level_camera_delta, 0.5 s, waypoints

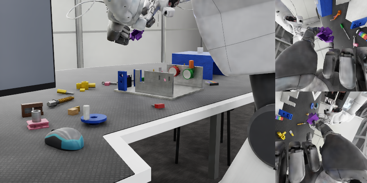R 22 -10 1333, 1 54 -84, 86 -44 -27, 27, tips -51 -79 196, -49 -115 196, -28 -79 94, -8 -80 88, 11 -86 81. L -7 34 1227, 61 39 69, -74 59 32, 46, tips -53 72 192, -53 131 194, -26 85 90, -5 87 85, 13 92 75. Camera 251, 0 20 98, 100 0 0

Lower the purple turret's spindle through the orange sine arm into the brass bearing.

R466504466483501508499m500500500 L500500500500500500487t500500500i500500500
